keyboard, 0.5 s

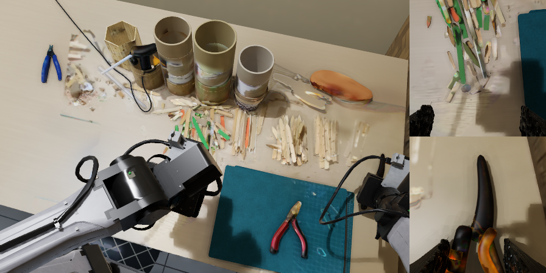R 412 787 221, 24 79 56, 92 0 -38, 47. L -51 652 180, 11 93 34, 94 1 -33, 70. Camera 802, 0 91 40, 100 0 0

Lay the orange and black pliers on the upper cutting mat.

R> r34 s1 x45 L> x1
